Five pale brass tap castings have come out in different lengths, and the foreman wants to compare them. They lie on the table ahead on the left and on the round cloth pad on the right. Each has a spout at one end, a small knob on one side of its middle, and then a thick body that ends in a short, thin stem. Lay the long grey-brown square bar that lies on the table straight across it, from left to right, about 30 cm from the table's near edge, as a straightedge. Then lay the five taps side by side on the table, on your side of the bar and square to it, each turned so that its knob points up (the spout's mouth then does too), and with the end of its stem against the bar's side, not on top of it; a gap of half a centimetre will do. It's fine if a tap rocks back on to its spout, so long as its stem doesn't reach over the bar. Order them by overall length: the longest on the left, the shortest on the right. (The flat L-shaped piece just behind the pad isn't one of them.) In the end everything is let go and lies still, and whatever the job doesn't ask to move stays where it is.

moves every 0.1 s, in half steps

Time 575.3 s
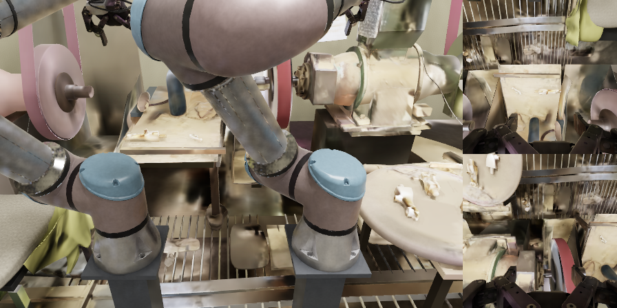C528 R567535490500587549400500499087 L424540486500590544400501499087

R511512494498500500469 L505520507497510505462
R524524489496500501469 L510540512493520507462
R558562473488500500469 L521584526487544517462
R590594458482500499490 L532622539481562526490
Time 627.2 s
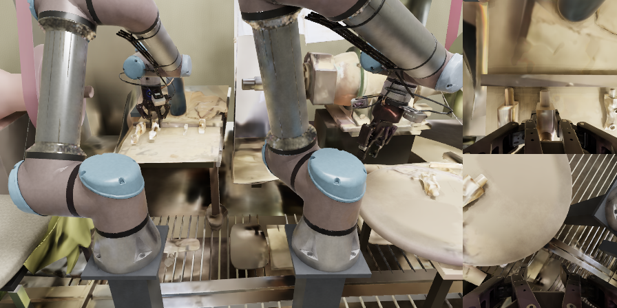C528 R597614460476597497419479446056 L421633558500600500600500501028

R728528438477606466500
R726528438479604465500
R724528439481604465500
R691524447484588470500
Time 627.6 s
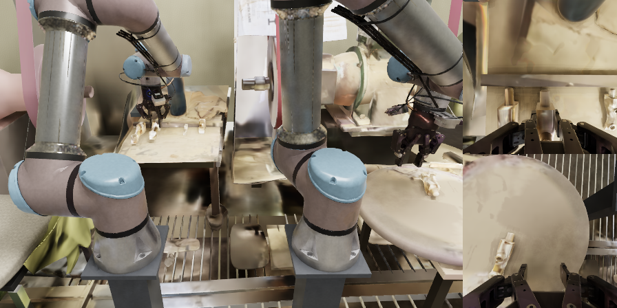C528 R628618452491599495401490493056 L421633558500600500600500501028

R658520455487574474500
R606514469491550483500
R566510481494530489500
R535506489497516494500
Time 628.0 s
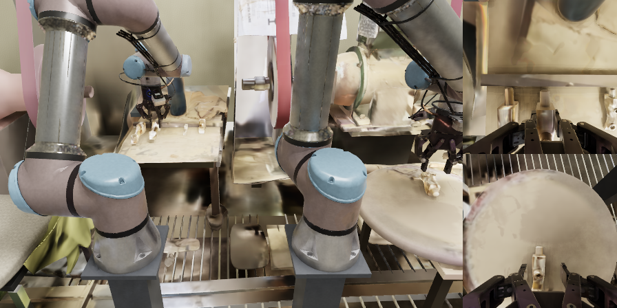C528 R642619448497600492401499517056 L421633558500600500600500501028

R517504495497508496500
R509502496
R506502497
hold
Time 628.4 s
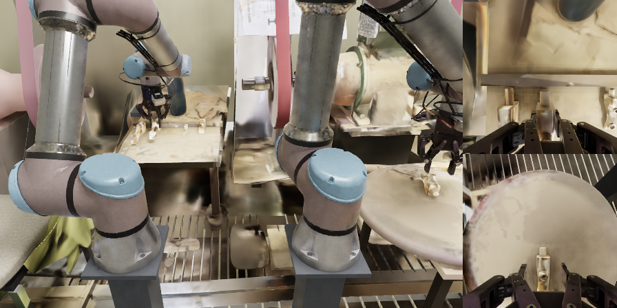C528 R644620447499600491402500520056 L421633558500600500600500501028

hold
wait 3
R498508502 L500500502
R496516503 L501500506500502500490
R496532503500498502500 L501502506
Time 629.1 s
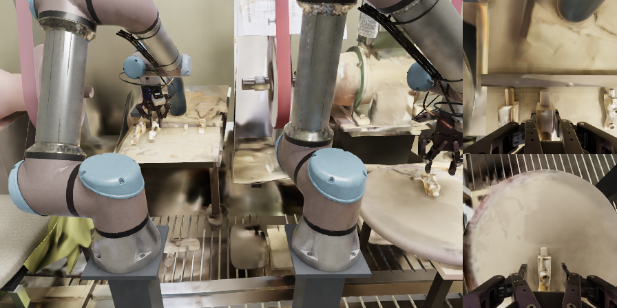C528 R645620447499600491402501521056 L421633558500600500600500501028

R494546501 L501504506
R494546501 L501510504
R494542501 L500514502
R496534501 L500512502
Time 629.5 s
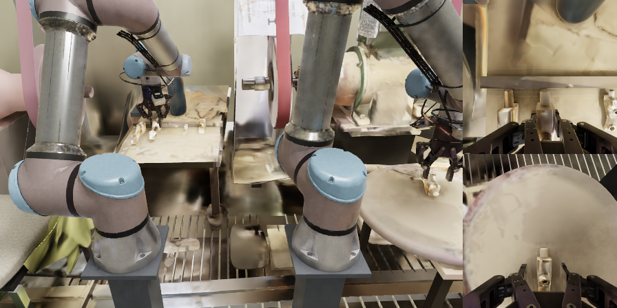C528 R645625447498600491402500520056 L421633559500600500600500500028

R496528501 L500510502
R496524501 L500506500500502500514
R496522501 L500504500500502500512
R496522501 L500502500500502500512
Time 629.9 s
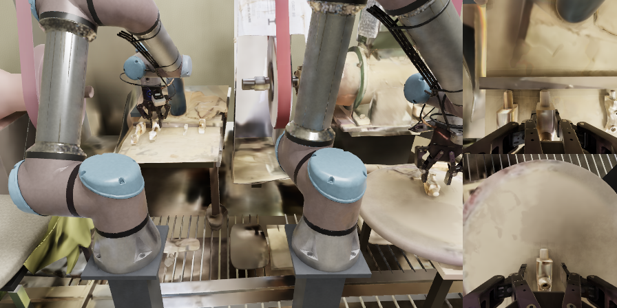C528 R644628447498600491402500520056 L421633559500600500600500500028

R496522503 L500500500500500500512
R496520503 L500488498500500500512
R498520502 L500476498
R496516503 L494444489
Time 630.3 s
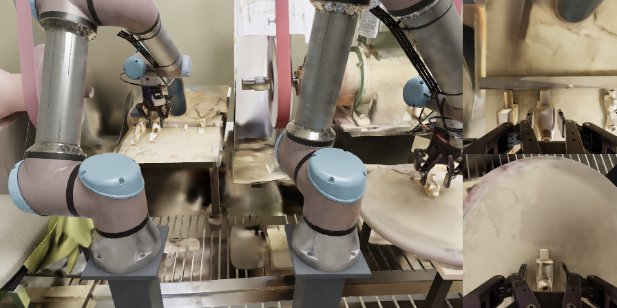C528 R644631447498600491402500520056 L421633559500600500600500499040

R496514501 L488412482
R496510501500498500460 L465398444
R496506501500498500460 L444394409
R496502501500498500460 L420398369
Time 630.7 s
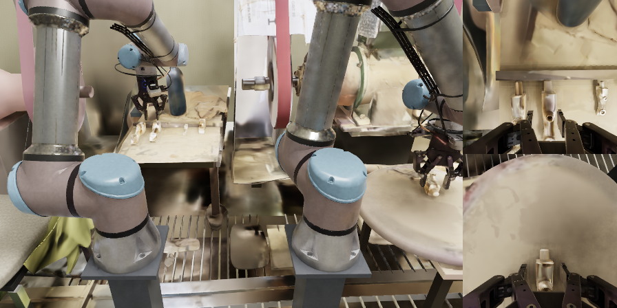C528 R644632447498600491402500519051 L418622554500600500600500499040

L404404339
R498500500500500500460 L392408319
R498500500500500500467 L386412310500498500500
R498500500500500500471 L383412303
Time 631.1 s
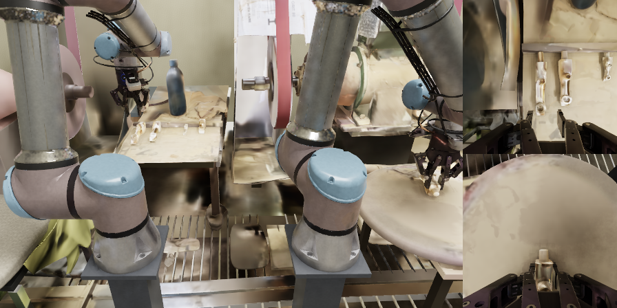C528 R644632447498600491402500519028 L405610534500600501600500499040

R498500500500500500471 L382414297
R498500500500500500471 L399426326
L418440357
L447460402
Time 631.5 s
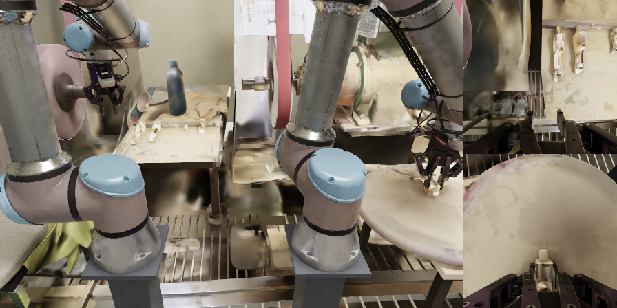C528 R644632447498600491402500519028 L394602515500600501600500500040

L468476441
L483488467
L493494483
L496498491
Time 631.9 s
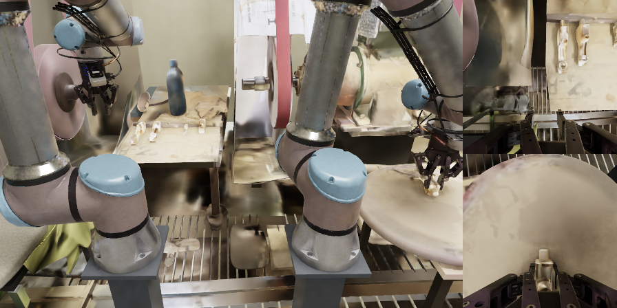C528 R644632447498600491402500519028 L390599508500600501600500500040

L497498494
L499500496
hold
hold
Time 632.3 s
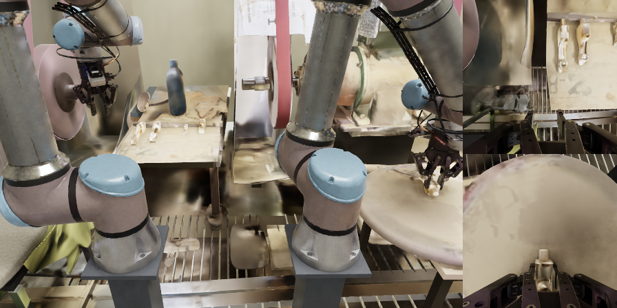C528 R644632447498600491402500519028 L390599507500600500600500500040

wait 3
R494482501
R486464503502498502490
R457434510502488502490
R432412517502478502490
R383406527504458501490
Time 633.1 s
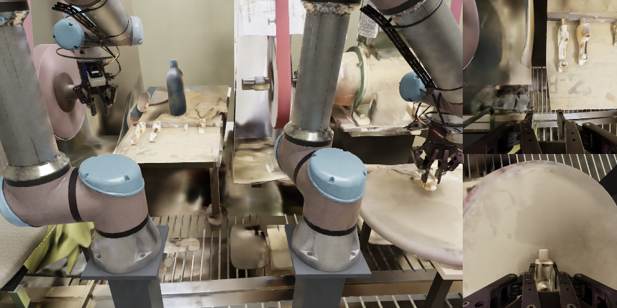C528 R640625448498600492401499515028 L390599507500600500600500500040

R344406534505440503490
R308414539505426505490
R290420542505418505490
R278424543505412505490
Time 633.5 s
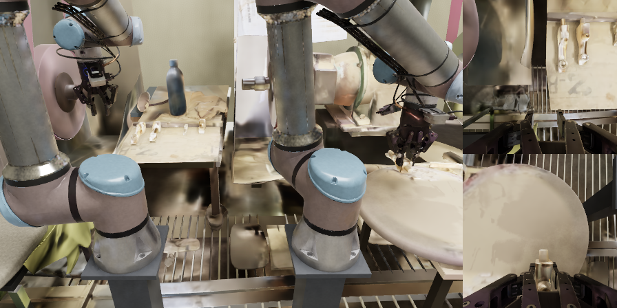C528 R619614453498600493401497487028 L390599507500600500600500500040

R274426543507410505490
R276428541507412505490
R282430540507412503490
R280432540507412503490
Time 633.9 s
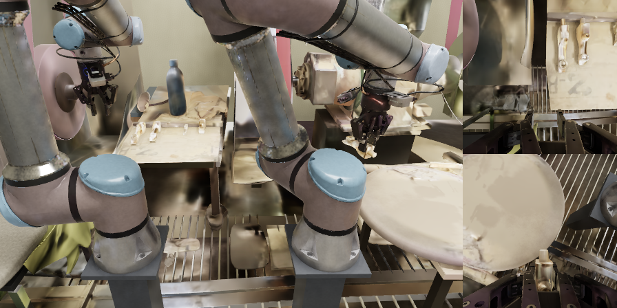C528 R592606458499600495412497452028 L390599507500600500600500500040

R278432543505412503490
R275444547505410503490
R274452554506410501490
R271472560506408501490
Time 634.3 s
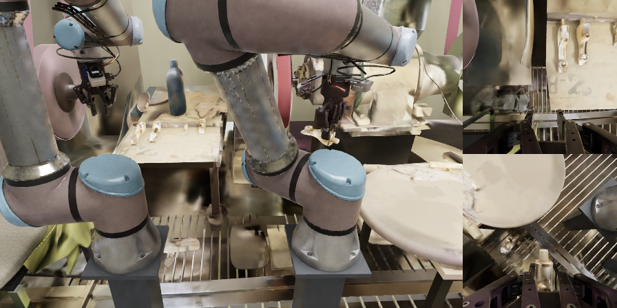C528 R565599465499600497436497423028 L390599507500600500600500500040

R270486567506408501490
R275498568506412501490
R281504571506414501490
R279508571506414501490
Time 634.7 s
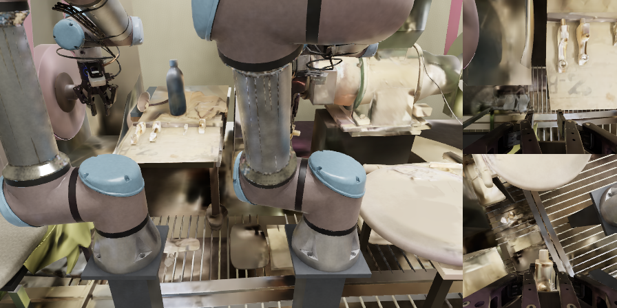C528 R539598473499600499469499405028 L390599507500600500600500500040

R278510573506412501490
R272510574506412499490
R270510577506410499490
R274510574506412499490
